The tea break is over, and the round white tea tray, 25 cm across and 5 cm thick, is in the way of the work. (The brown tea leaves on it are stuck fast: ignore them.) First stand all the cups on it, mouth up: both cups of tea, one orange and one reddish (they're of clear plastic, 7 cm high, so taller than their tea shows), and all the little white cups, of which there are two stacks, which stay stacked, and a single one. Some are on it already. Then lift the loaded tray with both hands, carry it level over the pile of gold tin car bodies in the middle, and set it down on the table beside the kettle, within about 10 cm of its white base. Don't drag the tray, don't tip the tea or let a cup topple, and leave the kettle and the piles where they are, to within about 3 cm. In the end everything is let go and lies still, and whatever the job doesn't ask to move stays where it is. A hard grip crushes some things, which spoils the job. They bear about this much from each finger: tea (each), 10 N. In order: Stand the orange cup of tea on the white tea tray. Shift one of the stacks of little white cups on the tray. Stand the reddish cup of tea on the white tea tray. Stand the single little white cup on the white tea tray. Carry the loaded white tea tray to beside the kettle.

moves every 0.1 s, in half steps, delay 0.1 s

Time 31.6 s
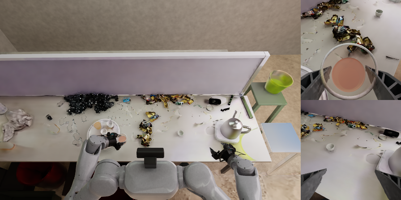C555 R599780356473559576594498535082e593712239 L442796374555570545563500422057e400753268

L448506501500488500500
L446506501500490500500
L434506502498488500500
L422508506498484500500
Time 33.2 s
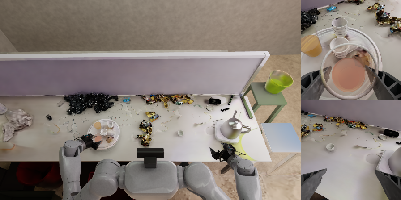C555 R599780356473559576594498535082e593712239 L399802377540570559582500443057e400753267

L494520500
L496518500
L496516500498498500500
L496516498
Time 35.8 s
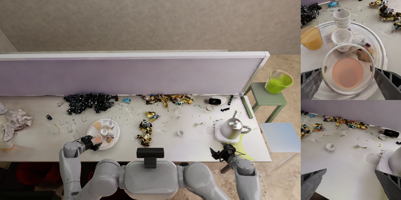C555 R599780356473559576594498535082e593712239 L397805375540571559583499444073e400753267

L474424463
L475408481
L478402497
L465408512
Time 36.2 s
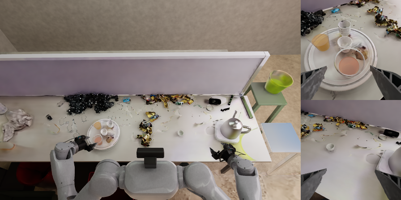C555 R599780356473559576594498535082e593712239 L392790370540571558583499445073e398748263

L451418521
L451440523502500502484
L461458520502500502484
L479480509500498500491e480472505
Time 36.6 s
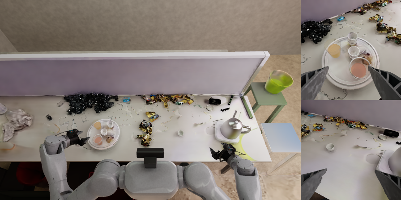C555 R599780356473559576594498535082e593712239 L384775374540571559583500444063e391742267

L492492504e488480497
L498504496
hold
hold
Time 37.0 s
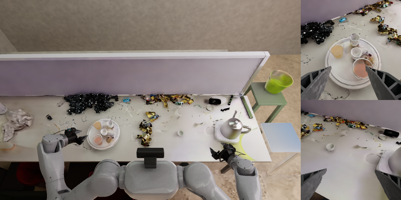C555 R599780356473559576594498535082e593712239 L382774374539571559583500445058e389739268

hold
L502502502500500496500e498500502
L505508510499496490500e496498508
L509520517495492480500e493498514
L513528523492488470500e491496522
L511538527488482463500e489496525
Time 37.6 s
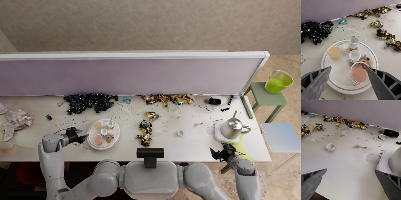C555 R599780356473559576594498535082e593712239 L385776378546566559585486449058e388739270

L505544526484478461500e486494529
L497552522480476459500e486492531
L487558517476472461500e484490533
L477564513472468462500e486488531
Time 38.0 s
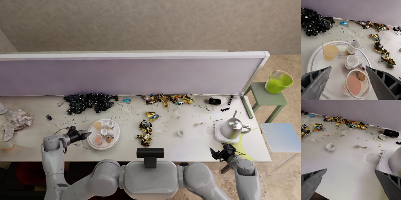C555 R599780356473559576594498535082e593712239 L385784382553559560584459466058e386738275

L468564504472468466500e486486531
L458564496471468472500e487486527
L454560490471468478500e489486525
L453552487473472483500e491486522
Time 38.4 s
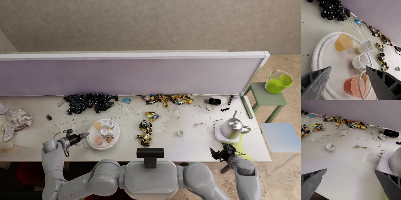C555 R599780356473559576594498535082e593712239 L379797383553558562576435496058e383735281

L457540486479476487500e491488520
L465528488484482491500e493490512
L479518489490490495500e498494508
L488508495e500498504
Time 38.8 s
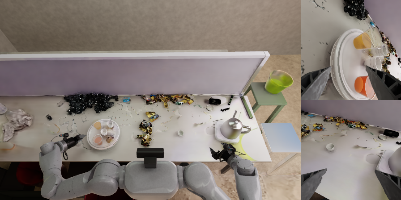C555 R599780356473559576594498535082e593712239 L371804381549562561569429517058e382733284

L496502500
hold
hold
hold
